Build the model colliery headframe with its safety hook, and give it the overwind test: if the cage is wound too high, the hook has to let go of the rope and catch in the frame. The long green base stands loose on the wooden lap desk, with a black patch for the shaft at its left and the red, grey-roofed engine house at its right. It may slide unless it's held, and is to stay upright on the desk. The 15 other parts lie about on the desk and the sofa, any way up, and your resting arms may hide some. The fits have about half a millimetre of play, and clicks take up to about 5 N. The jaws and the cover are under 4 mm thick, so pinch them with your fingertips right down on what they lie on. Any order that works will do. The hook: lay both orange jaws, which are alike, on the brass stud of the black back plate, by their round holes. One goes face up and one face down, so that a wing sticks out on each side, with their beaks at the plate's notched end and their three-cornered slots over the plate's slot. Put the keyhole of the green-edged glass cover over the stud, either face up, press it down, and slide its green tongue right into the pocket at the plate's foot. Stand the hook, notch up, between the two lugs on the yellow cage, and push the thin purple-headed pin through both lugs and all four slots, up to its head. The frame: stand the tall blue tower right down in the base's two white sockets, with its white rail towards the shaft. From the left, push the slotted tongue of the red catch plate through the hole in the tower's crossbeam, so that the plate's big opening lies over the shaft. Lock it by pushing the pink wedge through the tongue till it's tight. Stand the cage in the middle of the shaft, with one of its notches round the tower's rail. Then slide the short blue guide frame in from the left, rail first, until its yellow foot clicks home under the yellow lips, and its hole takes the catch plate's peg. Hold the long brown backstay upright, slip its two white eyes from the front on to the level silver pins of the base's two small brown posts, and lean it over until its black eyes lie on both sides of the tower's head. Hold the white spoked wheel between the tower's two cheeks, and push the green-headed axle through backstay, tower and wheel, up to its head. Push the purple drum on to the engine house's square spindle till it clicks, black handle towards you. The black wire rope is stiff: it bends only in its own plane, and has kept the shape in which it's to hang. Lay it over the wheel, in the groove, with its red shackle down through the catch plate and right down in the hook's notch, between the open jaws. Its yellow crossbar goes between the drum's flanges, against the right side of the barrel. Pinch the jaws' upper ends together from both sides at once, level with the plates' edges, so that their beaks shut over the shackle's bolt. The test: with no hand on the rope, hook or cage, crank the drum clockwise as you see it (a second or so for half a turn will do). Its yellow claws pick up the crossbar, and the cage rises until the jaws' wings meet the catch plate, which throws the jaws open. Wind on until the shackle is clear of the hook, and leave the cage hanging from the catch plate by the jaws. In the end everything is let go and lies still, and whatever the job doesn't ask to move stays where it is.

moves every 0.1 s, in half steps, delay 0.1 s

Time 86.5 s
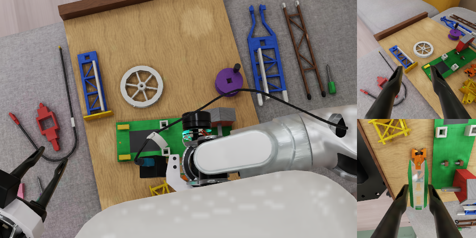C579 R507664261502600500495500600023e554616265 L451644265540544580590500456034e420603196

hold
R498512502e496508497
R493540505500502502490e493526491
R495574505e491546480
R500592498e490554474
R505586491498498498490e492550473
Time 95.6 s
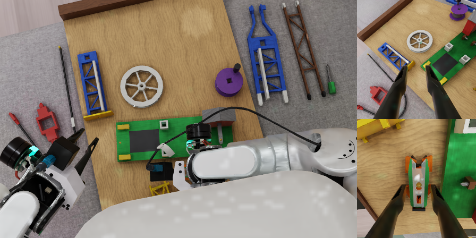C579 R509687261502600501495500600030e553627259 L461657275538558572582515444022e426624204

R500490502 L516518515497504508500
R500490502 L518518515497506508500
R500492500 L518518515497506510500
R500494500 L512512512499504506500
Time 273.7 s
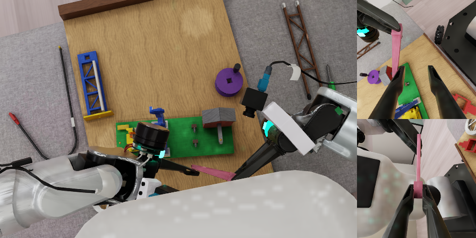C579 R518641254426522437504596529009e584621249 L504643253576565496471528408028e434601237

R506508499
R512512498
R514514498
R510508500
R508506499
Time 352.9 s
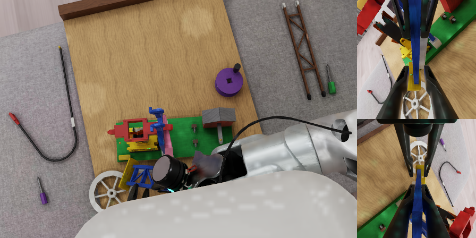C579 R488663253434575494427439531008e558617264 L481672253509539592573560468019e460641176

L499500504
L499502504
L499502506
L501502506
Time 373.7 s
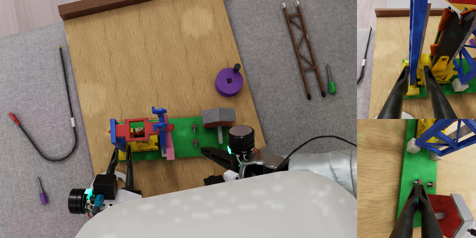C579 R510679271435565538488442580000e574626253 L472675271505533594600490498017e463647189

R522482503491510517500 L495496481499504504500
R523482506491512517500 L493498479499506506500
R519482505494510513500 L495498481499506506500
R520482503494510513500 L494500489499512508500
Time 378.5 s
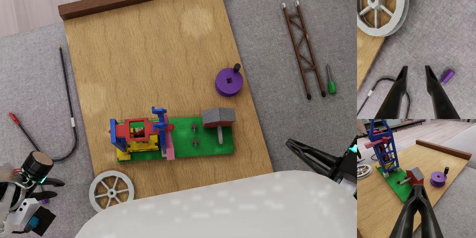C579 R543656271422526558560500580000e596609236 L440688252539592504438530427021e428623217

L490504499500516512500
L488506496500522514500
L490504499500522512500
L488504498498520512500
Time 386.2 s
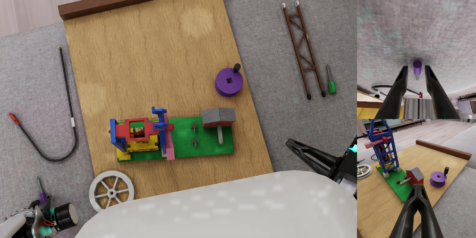C579 R543656271422526558560500580000e596609236 L430696248488588546406504466021e425622206

L500502500502502500479
L500500500502502500479
L500500498500500500491
L500500498498500500491
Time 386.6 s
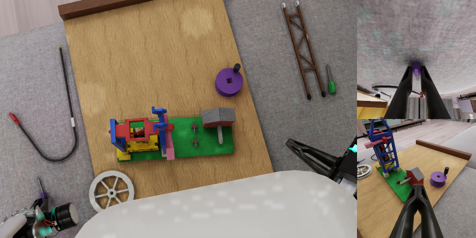C579 R543656271422526558560500580000e596609236 L430697249488587547406505467009e425622206

L498500498498500500491
hold
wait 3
L500488500
L500474500
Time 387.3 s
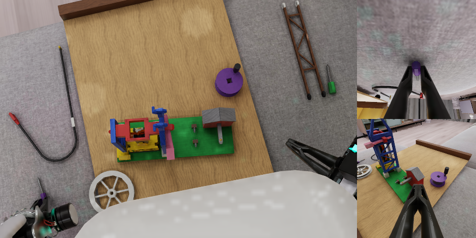C579 R543656271422526558560500580000e596609236 L430696248488588546406505467009e425621206

L503446490
L505426481
L502452486
L498486498
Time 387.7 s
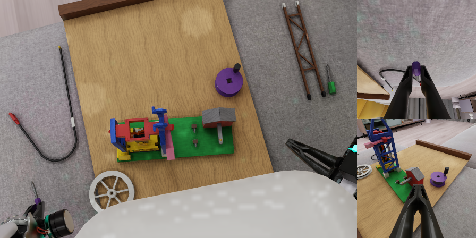C579 R543656271422526558560500580000e596609236 L431686245488588546406505467009e422614203

hold
hold
L533500511504504488491e503510505
L614500535510514457491e510532514
L700484552516526423491e522554526
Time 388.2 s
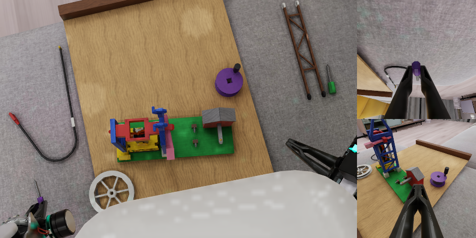C579 R543656271422526558560500580000e596609236 L437685247496587549406513470009e422615203

L735452551520532408491e532564529
L711430538519530414491e535558525
L635440518513520443491e526540516
L554472506506508477491e511516506
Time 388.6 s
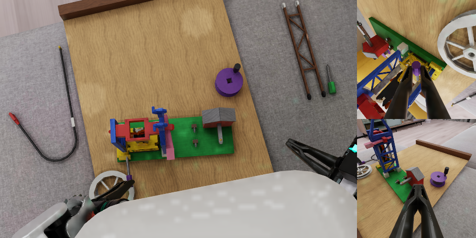C579 R543656271422526558560500580000e596609236 L479675256553566553425566492009e427625208

L512494502
hold
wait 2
L499500506e501502504
L499500518e504502511
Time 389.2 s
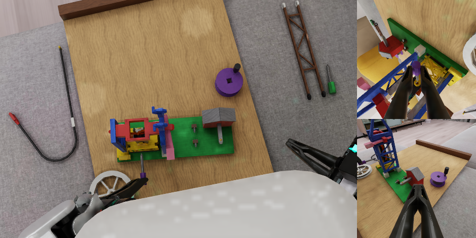C579 R543656271422526558560500580000e596609236 L483673257558562553430571495009e429627209

L499498520e504504513
L500498512e503502507
hold
hold
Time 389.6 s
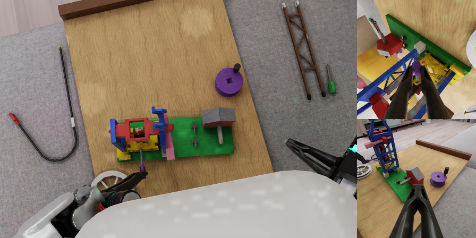C579 R543656271422526558560500580000e596609236 L482673260558562553429571495009e429628210

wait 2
L500500502
L501500504500502500491
L501500506
L499500504502502500491
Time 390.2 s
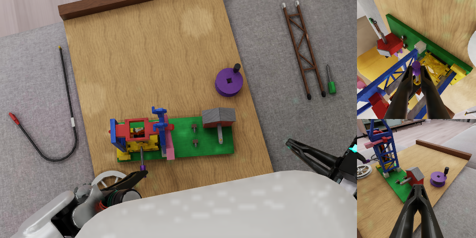C579 R543656271422526558560500580000e596609236 L483673260559562552430571495009e429628211

L499500504
L499500504
L499500504
L499500506
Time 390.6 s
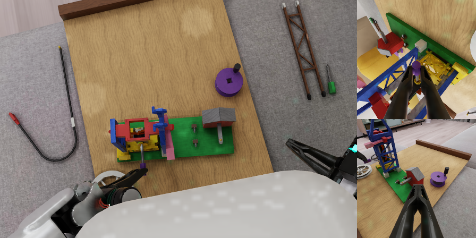C579 R543656271422526558560500580000e596609236 L482673261559561553429571496009e430628211

L499500506
L499500504
L499500504
L499500506
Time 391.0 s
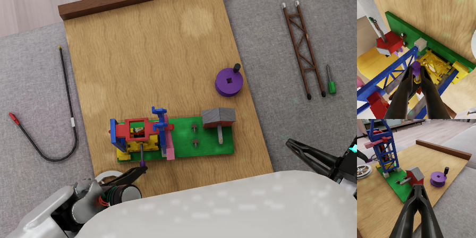C579 R543656271422526558560500580000e596609236 L482673262559561552429571496009e430628212

L501500506
L501500506
L499500506
L499500504
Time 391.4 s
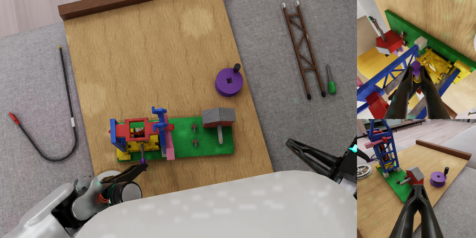C579 R543656271422526558560500580000e596609236 L482673263559561552429571496009e430628212

L499500504
L499500506
L499500506
L499500506
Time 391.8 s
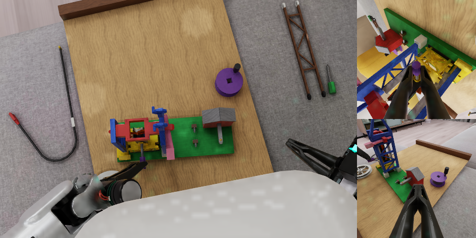C579 R543656271422526558560500580000e596609236 L482673264559561552429571496009e430628213

L499500506
L499500504
L499500504
L499500506
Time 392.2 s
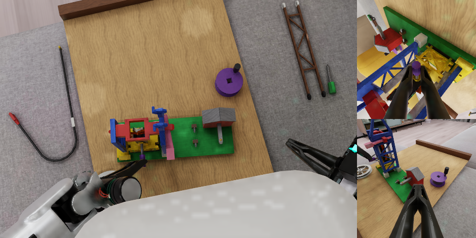C579 R543656271422526558560500580000e596609236 L482673265559561552429571496009e431628213

L499500506
L499500506
L499500506
L499500504
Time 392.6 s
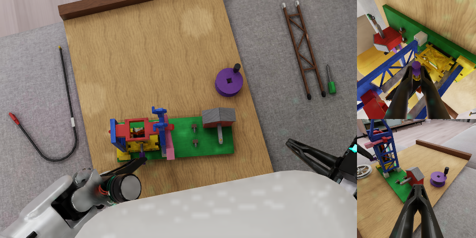C579 R543656271422526558560500580000e596609236 L482673266559561552429571496009e431629214

L499500504
L499500506
L499500506
L499500506
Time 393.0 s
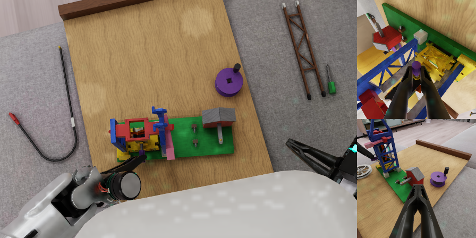C579 R543656271422526558560500580000e596609236 L482673267559561552429571496009e431629215

L499500506
L499500504
L499500504
L499500506
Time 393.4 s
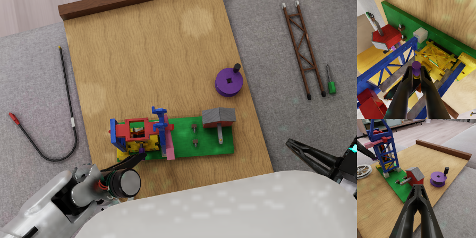C579 R543656271422526558560500580000e596609236 L482673268559561552429571496009e432629215

L499500506
L501500506
L501500506
L499500504
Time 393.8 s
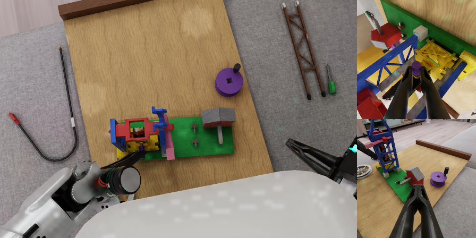C579 R543656271422526558560500580000e596609236 L482673269559561553429571496009e432629216

L499500504
L499500506
L499498506
L499498504
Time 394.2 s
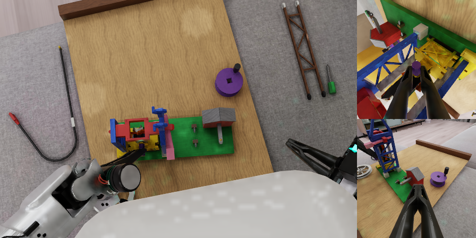C579 R543656271422526558560500580000e596609236 L482673270559561552429571496009e432629217

hold
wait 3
R505506509496504497516 L500500502500500500514
R511514518493510495516 L500500502500500500509
R508512515494510497512 L500500502500500500506
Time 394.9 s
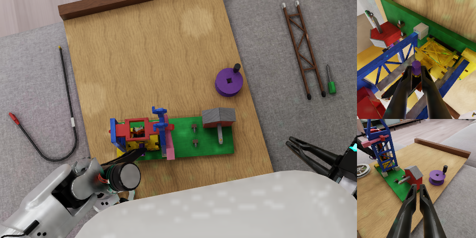C579 R544657272424528559562500579009e596609236 L482673270559562552429571496014e432629217

R508512515494510497500
R511516520492512497500
R511516522493512495500
R511516522491512495500
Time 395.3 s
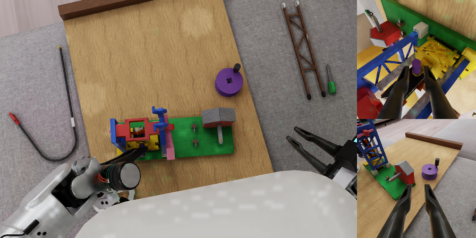C579 R546660276430533563568503573015e596610237 L482673271559561552429571496018e432629217

R511514520492512497500
R509516520492510497500 L496498497
R509518520492512497500 L495496495
R511516522492512497500 L493494495
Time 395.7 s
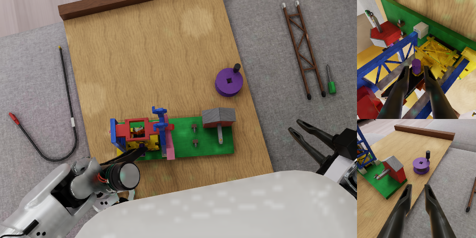C579 R548664280437539567574505567015e595612238 L481672270559561552430571496018e432629217

R511516522491512495500 L493494495
R509514520493512495500 L495494495
R511514520492512497500 L491492493
R511516520492512497500 L487490490498498498500
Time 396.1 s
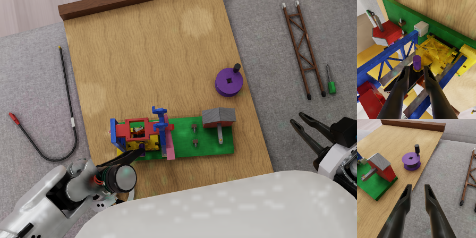C579 R551667284444545570580506560015e594613239 L480671269559561552430571497018e431628216

R511516522492512497500 L487490490496496497500
R511518522491512495500 L487490490496496497500
R509514520493512495500 L487490490
R509514520494512497500 L489492494497494493500
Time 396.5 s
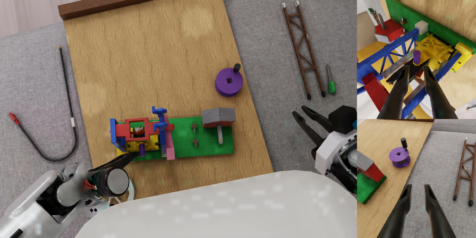C579 R553671288452552571585507552015e593615240 L478669268559561552431572494018e429626214

R511516520492512497500 L492494497494492489500
R511516520490512497500 L492496497493492491500
R511516522491512495500 L492498499493492491500
R511514520493512495500 L492496499495492491500
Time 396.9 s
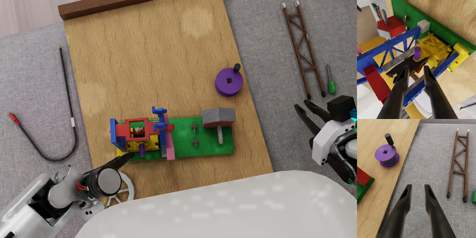C579 R556674292460558571590508544015e591617242 L476667267561559553437576487018e428625212

R511514520494512497500 L492498499493492491500
R511516520492512497500 L492496497494492489500
R509516522490512497500 L492496499494490489500
R511516522493514495500 L492498499493490491500
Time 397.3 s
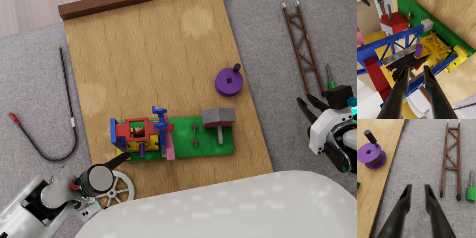C579 R558678296468563571593508535015e589619243 L475666267562557554444580480018e427625211

R509514520493512495500 L492498499493492491500
R509516520492512497500 L492498499493492491500
R511516522492512497500 L492496499494492489500
R511516520490512497500 L492496499494490489500
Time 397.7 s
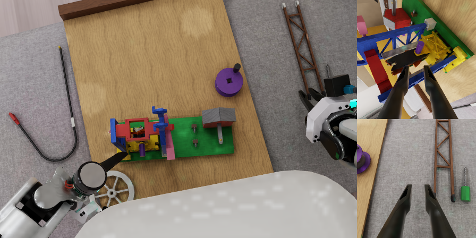C579 R560681300477568570596506526015e586621245 L474665267563554555452583473018e427624210

R511514522492512497500 L492498499493490491500
R509514520494512497500 L492498497493492491500
R509516520492512497500 L492496499493492491500
R511516520491512495500 L492496499493492491500
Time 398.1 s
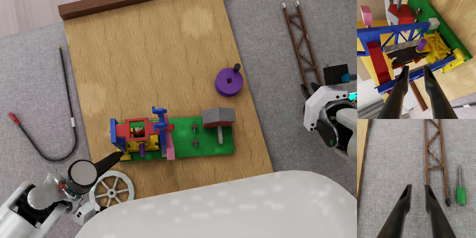C579 R563685304485573567598505517015e583623248 L473665267564552557460585466018e426624208

R509514522493512495500 L492498499494492489500
R509516522492514497500 L492498499494490489500
R509514518492512497500 L492498499493492491500
R502506510496506499500 L490494497490488484500
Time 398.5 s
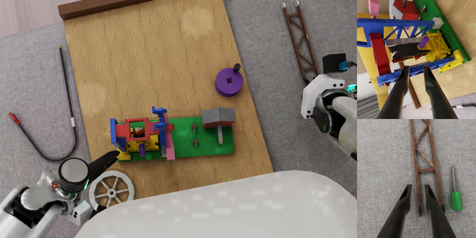C579 R565688308494577563600502508015e578625250 L471664267564550558469586460018e426624207

R499502504 L484492498485480478500
L482492497483478475500
L484490498485480476500
L484492498483480475500
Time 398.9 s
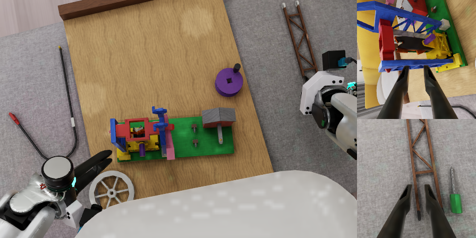C579 R566689309495578563600502506015e577626251 L469662266564545562490585449018e425623205

L484492496484480473500
L482492495484480473500
L482492497483480475500
L482492497483480475500
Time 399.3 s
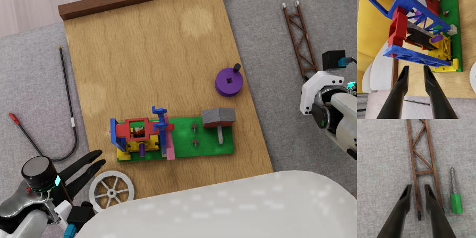C579 R566689309495578563600502506015e577626251 L465659266563540567515578439018e425622202

L484490498483480475500
L484490496485480476500
L484492496485480476500
L484492498483480475500
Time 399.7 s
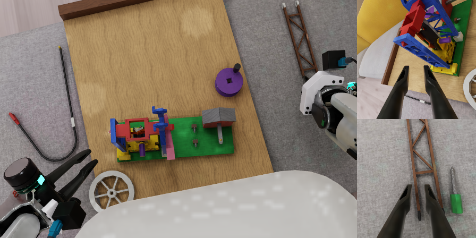C579 R566689309495578563600502506015e577626251 L462657266560536572539566435018e424620200

L484492498483480475500
L484492496484480473500
L484492496483480475500
L490494497490488486500
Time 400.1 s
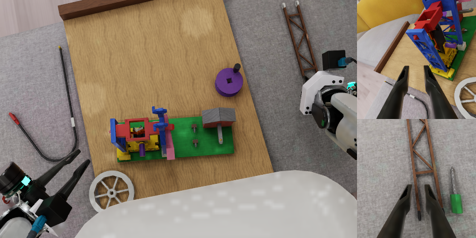C579 R566689309495578563600502506015e577626251 L458655266555533577560548436018e423619198

L492496499492490489500
L490494499491486482500
L490494499490488484500
L490496497490490486500
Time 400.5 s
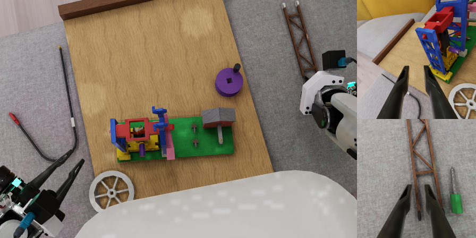C579 R566689309495578563600502506015e577626251 L456654266551532579571536439018e423617197

L492496497490490486500
L492496497492490487500
L492496499494490489500
L494496499494492489500
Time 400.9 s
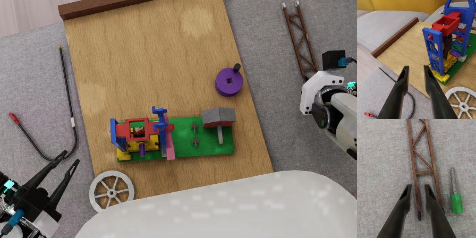C579 R566689309495578563600502506015e577626251 L454653265549532581579525443018e422616196

L494496497493494491500
L496496497493494491500
L496498497495494491500
L496498497495494493500
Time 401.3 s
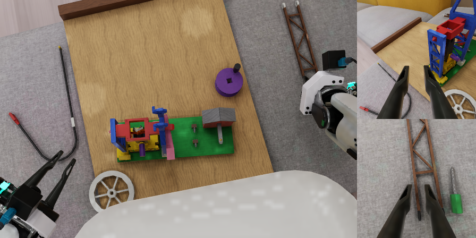C579 R566689309495578563600502506015e577626251 L453652265546532582583516447018e422615196

L496498499495494493500
L496498499497496495500
L496498497497496495500
L496498497497496495500
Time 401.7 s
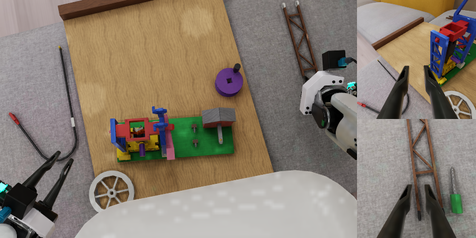C579 R566689309495578563600502506015e577626251 L452652265545533583586511450018e422614196

L496498499495496493500
L496498499495496493500
L498498498495496493500
L498498498495494493500
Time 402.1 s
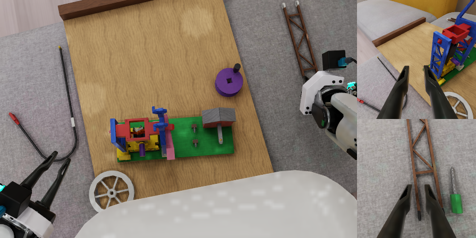C579 R566689309495578563600502506015e577626251 L451651265543533584588505453018e422613195

L496498499495494493500
L496498499497496495500
hold
hold
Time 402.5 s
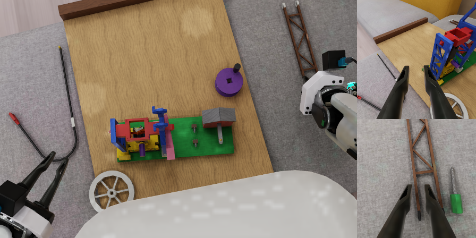C579 R566689309495578563600502506015e577626251 L451651265541533585590500456018e421612195

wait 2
R500502500
R498504502
R498504502
R498504502
